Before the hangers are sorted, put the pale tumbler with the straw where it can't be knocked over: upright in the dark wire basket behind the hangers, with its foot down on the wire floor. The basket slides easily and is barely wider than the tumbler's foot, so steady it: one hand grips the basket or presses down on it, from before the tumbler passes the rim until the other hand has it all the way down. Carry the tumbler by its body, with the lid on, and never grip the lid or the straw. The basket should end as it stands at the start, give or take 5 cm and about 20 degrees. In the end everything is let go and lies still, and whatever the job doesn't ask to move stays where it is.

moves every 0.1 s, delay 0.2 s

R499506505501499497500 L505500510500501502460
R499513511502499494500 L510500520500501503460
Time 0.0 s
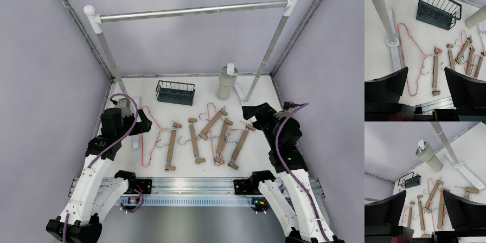C560 R571650349493518598577564494092 L447667343524558578594467496091

R498520518504498490500 L515500533500502505465
R497520523506497487500 L517493545503502506492
R496515526510496485500 L516482552507501506500
R497501521511497488500 L512475544510501504500
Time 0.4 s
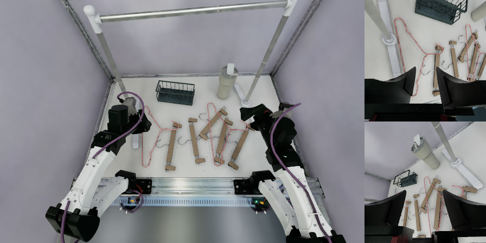C560 R571658352493522597580560492092 L451673346524565572595470496048

R497497522513497488500 L510473544511501504500
R497495523514497488500 L509475546511502504500
R496501526514497487500 L511478553509503506500
R497499521513497489500 L510482545508503505500
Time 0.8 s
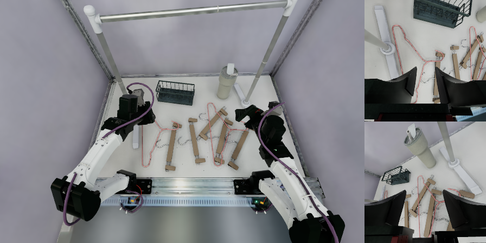C560 R570667358492522597586550495092 L454674358521567571597475495046

R496499523513497489500 L509482545508503505500
R496498524514497488500 L508480546509503505500
R495497527515497487500 L508480553509503506500
R495495522513497489500 L506482546508503505500
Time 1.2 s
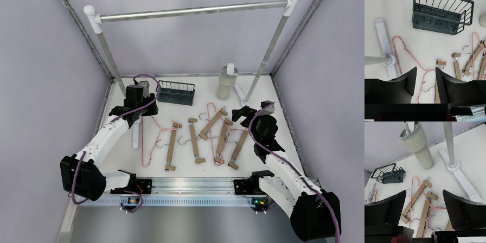C560 R569675364492521597591541499092 L457674369520569570598480492046

R495494523514497490500 L503485545507503505500
R496491525515497490500 L501485546507503505500
R495497529515497489500 L502485553507503505500
R495496523513497490500 L499486545507502505500
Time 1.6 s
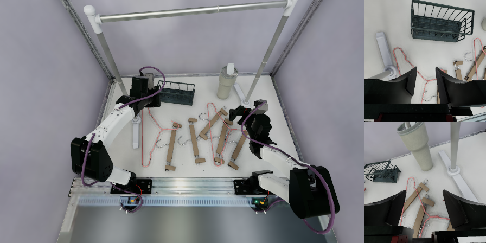C560 R568681370491518598595531503092 L460675381519569570598485489046

R494492524514497491500 L497489544506502505500
R493488526515496491500 L495490545506502505500
R492492531515496490500 L495490553506502505500
R492489528514496492500 L494493543505502504500
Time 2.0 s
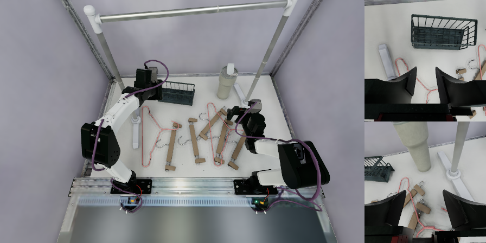C560 R568689376491517598597522506092 L461676394517569570598490486046

R491481533516496492500 L493497540504503504500
R489476536517495492500 L493499539503503505500
R488480539516495492500 L493497545504503505500
R488484533514495493500 L494499538504503504500
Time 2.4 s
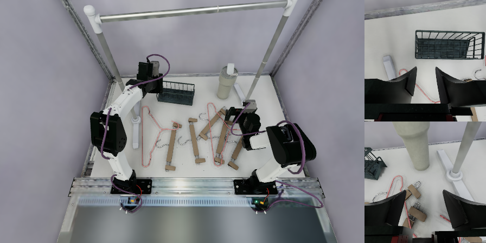C560 R568696382490516598599513507092 L459679406515569571599494485046

R489484529512495495500 L493503530502503503500
R489480526512496496500 L494502524502502502500
R489478526511496497500 L495498524503502502500
R490480523510496497500 L496498521503502501500
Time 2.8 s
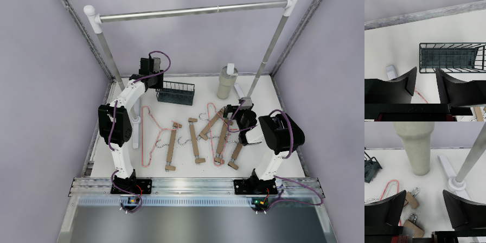C560 R567699389489513599599506510092 L458683417513570571599498484046

R490483520509496497500 L496497518503502501500
R490484517508496498500 L496495516503502501500
R490484516508497498500 L496493515504502501500
R491483516508497499500 L496493515504502501500
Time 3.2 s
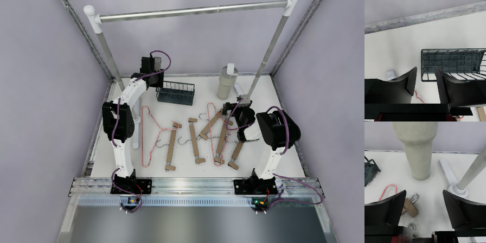C560 R567699394489510599599503511092 L458686421513570570599499483046

R491482516508497499500 L496493515503502500500
R491483516508497499500 L496493516504501500500
R491482514508497499500 L497492513503501500500
R491482512508497499500 L497491509503501500500
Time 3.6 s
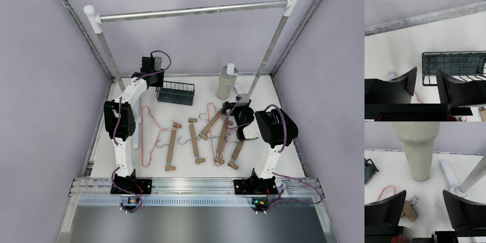C560 R566700396488510599599502512092 L457688424513570570598500482046

R491482510507497499500 L498488508504501500500
R491481509507497500500 L498487507504501500500
R491480509507497500500 L498487507504501500500
R491481509507497500500 L498488507504501500500
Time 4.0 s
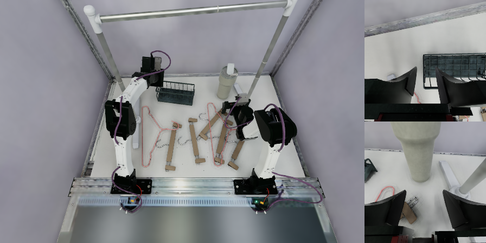C560 R566701397488510599599501512092 L457689425513570570598500482046

R491481509507497500500 L498487507504501500500
R491481509507497500500 L498487507504501500500
R491481509507497500500 L498487507504501500500
R491481509507497500500 L498487507504501500500
R492482508507497500500 L498487507504501499500
R495488505505498500500 L498488507503501499500
R498494502 L498490506503500499500
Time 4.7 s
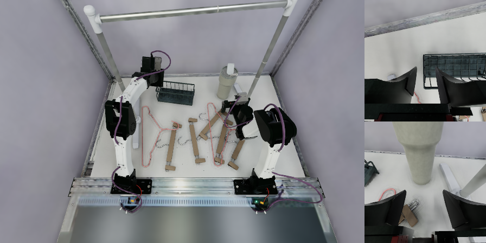C560 R565698399487507599599500513092 L457688425513570570598501482046

R499498500 L499493504
L500497503
L499497502
L499497502
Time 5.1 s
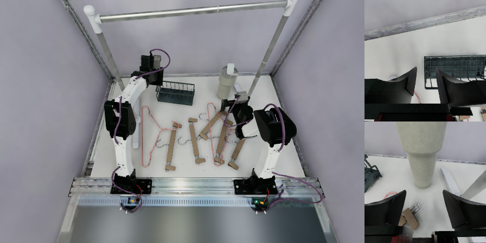C560 R564696399486503599599500514092 L457686426513569572598500482046

L500497502
L500497502
L500497502
L499497502
L499497502
L500497502
L499497502
L499497502
L500497502
R497500510500499500500 L498502502500499500500
R494500520500497500500 L497507501499498500500
R490500533500496500500 L495514501497497501500
R489504540498496500500 L494521502496496501500
R492509534496497500500 L494522502496496501500
R493512534494498499500 L494525501495496501500
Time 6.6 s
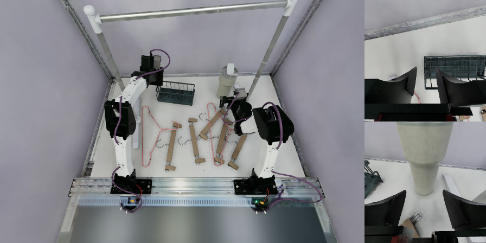C560 R562693406483499599599500517092 L456688426513569571598500482046

R494514535494499499500 L494525501495497501500
R496513528494500499500 L495519501496497500500
R497513521494500499500 L495517501497497500500
R498514514494500499500 L496514500497497500500
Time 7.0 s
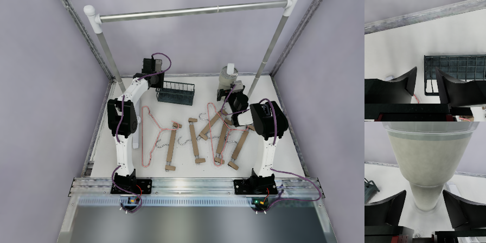C560 R559693419481498598598500519092 L456695426511573568598501482046

R499511510495500500460 L497508501498497500500
R499509506496500500460 L497506501499497500500
R499509501496500500460 L497504501499497500500
R500509500496500500460 L497501501
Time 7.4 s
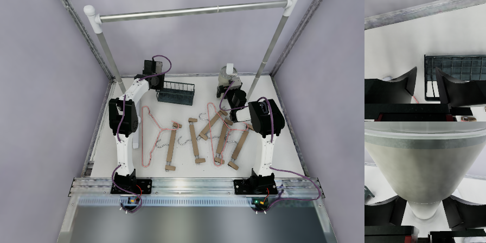C560 R558694424481500598598500519081 L456699426511575566598501482046

R500509500496500500460 L497500501
R500496500499500500490 L497500501500497499460
R500485500502500501490 L497500501500497499460
R501484500 L497500501500497500466
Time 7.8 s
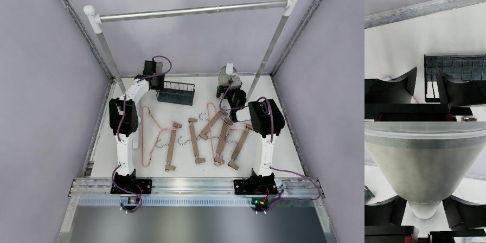C560 R558694424481500598598500519081 L456699426511575565598501483040

R500476500505500501490 L497500501500497499495
R500469500507500502490 L498501501
R500463500508500502490 L498500501
R500461500509500502490 L498500501
R500457500509500502490 L498500501
R500454500510500502490 L498501501
R500451500510500502490 L498500501
R500449500510500502490 L498500501
R500446500511500502490 L498500501
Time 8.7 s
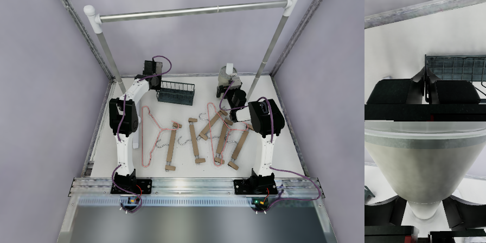C560 R558694424481500598598500519081 L455699426510575565599501483005

R500443500512500502490 L498501501
R500443500512500503490 L498500501
R500443501513500503490 L498500501
R500443501513501503490 L498501501
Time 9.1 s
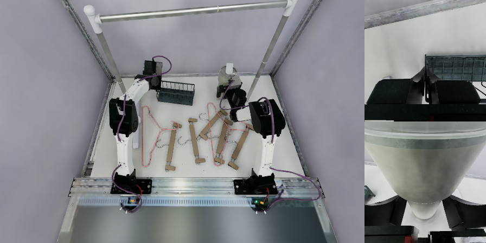C560 R558694423481502598598500519081 L455699426510575565599501483005

R500443501514501503490 L498500501
R500443501514500503490 L498501501
R500443501514501503490 L498500501
R501443501514501503490 L498500501
R501443501514501503490 L498501500
R500443501514501503490 L498500500
R500443501514501503490 L498501500
R501443501514501503490 L498500501
R501443501514501503490 L498500501
R501443501514501503490 L498500501
R501443501514501503490 L498500501
R501443501514501503490 L498501501
R501444501514501503490 L498501500
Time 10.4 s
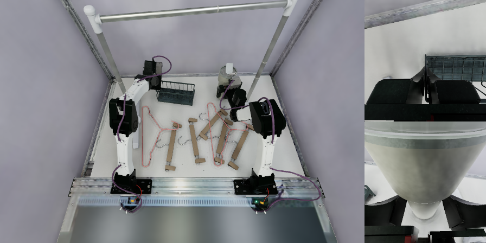C560 R558694423481503598598500519081 L455699426510575565599501483005

R501447501514501503490 L498501500
R502456501512501502490
R501470501509500502490
R501484501506500501490
